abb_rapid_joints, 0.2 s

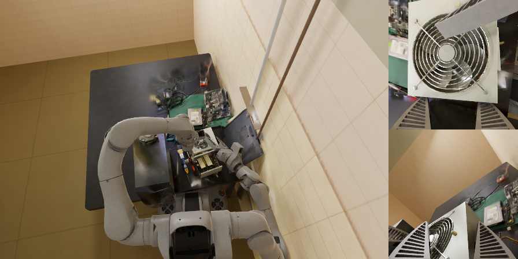R joints -113 -24 9 -129 67 -31 2, 525 -136 314, 85 49 -21, 25 -72 -65, 79. L joints -34 12 123 -100 -109 57 9, 498 -1 295, 26 -2 -96, -94 -23 -25, 79. Camera -123 -19 1537, 51 -2 -86, -6 -100 -2
T_ROB_R: MoveAbsJ [-113.2,-24.1,9.5,-129.3,66.6,-31.3,1.5], vmax, fine, tool0;
T_ROB_R: g_MoveTo 78.9;
T_ROB_L: MoveAbsJ [-34.1,11.6,123.0,-100.2,-109.2,56.8,8.6], vmax, fine, tool0;
T_ROB_L: g_MoveTo 78.7;

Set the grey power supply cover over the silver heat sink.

T_ROB_R: MoveAbsJ [-112.0,-24.1,9.4,-131.3,68.7,-33.3,-0.6], vmax, fine, tool0;
T_ROB_R: g_MoveTo 77.7;
T_ROB_L: MoveAbsJ [-35.7,12.6,122.3,-100.3,-107.3,57.2,5.9], vmax, fine, tool0;
T_ROB_L: g_MoveTo 79.8;
